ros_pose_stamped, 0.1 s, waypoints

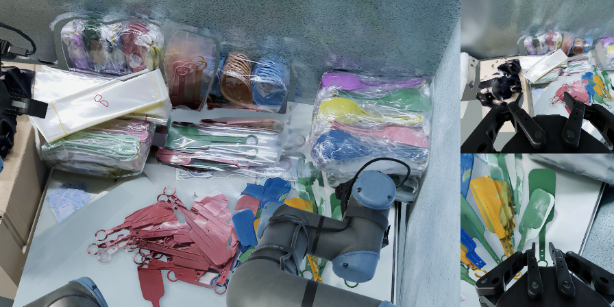R 422 -370 20, 0 0 -100, 28 -96 0, 32. L 374 278 411, 47 -1 -88, 1 -100 2, 88. Camera -191 -268 1438, 48 13 -87, 26 -96 0
right_pose: {position: {x: 0.4220, y: -0.3697, z: 0.0196}, orientation: {x: 0.990, y: 0.144, z: 0.001, w: 0.000}}
right_gripper: {position: 0.0321}
left_pose: {position: {x: 0.3740, y: 0.2780, z: 0.4108}, orientation: {x: 0.970, y: 0.007, z: 0.243, w: 0.009}}
left_gripper: {position: 0.0876}

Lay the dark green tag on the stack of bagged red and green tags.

right_pose: {position: {x: 0.4213, y: -0.3697, z: 0.0152}, orientation: {x: 0.990, y: 0.144, z: 0.002, w: 0.001}}
right_gripper: {position: 0.0322}
